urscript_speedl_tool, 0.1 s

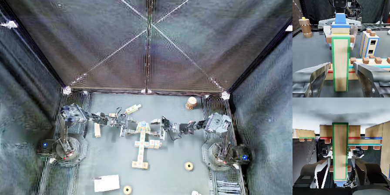R 43 1166 359, -98 20 7, -7 0 -100, 46. L -32 1178 367, 97 21 -11, -11 -1 -99, 47. Camera 1246, 2 90 44, 100 -2 0

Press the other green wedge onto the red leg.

speedl(in_tool([0.007, 0.000, -0.052, 0.00, 0.00, 0.00]), a=5) # right
rq_move(58) # right
speedl(in_tool([-0.002, -0.003, -0.052, 0.00, 0.00, 0.00]), a=5) # left
rq_move(57) # left
